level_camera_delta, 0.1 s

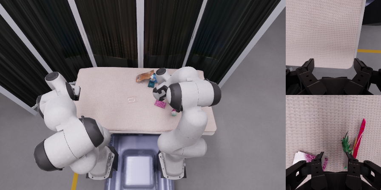R 208 1128 649, 26 96 -1, 96 -26 -8, 42. L -469 985 500, -1 100 2, 6 2 -100, 82. Camera 1204, 0 86 50, 100 -1 0

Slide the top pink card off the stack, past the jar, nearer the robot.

R463509464498492482502 L463483474498506498503
